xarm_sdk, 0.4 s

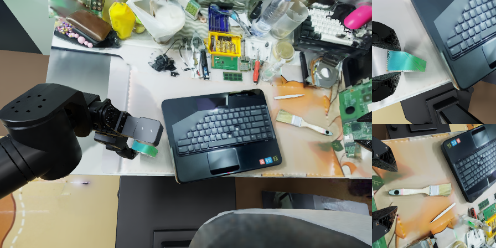R 292 -428 117, 16 49 -86, 95 -32 0, 62. L 238 210 24, -11 -40 -91, -96 28 0, 39. Camera 141 212 707, 23 -19 -95, 1 -98 20
right.set_servo_cartesian([292.3, -427.7, 116.6, -179.8, -30.8, 71.3])
right.set_gripper_position(571)
left.set_servo_cartesian([238.3, 210.0, 24.3, 180.0, -24.4, -106.0])
left.set_gripper_position(355)

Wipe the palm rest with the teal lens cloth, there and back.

right.set_servo_cartesian([292.0, -427.9, 116.3, -179.7, -30.7, 71.3])
left.set_servo_cartesian([236.7, 208.3, 12.6, 179.9, -24.6, -106.0])
left.set_gripper_position(532)
